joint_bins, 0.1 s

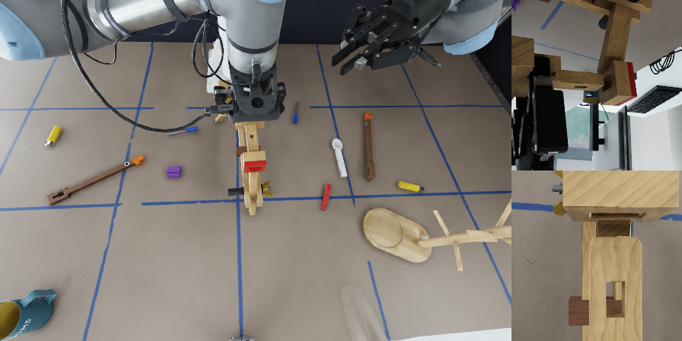R joints 39 -23 85 -119 121 55, 484 28 295, -11 0 -99, 5 -100 0, 67. L joints -51 -103 -116 -160 -111 152, 490 189 447, 45 -81 -38, 87 49 -1, 22. Camera 807 5 703, -41 7 -91, 6 100 5

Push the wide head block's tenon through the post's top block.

128 128 127 128 129 128 78 128 128 128 128 128 128 64
